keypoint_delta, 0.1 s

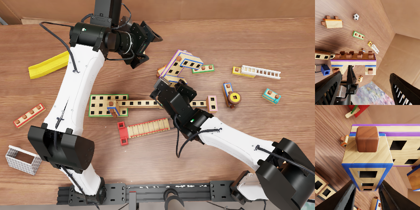R 73 731 337, 2 52 85, 51 -74 44, 31. L -20 584 396, 68 67 30, 54 -73 41, 75. Camera 872, -1 94 34, 100 1 0

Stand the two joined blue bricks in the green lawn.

R462501522499457525469502496 L508504500506492498502500495
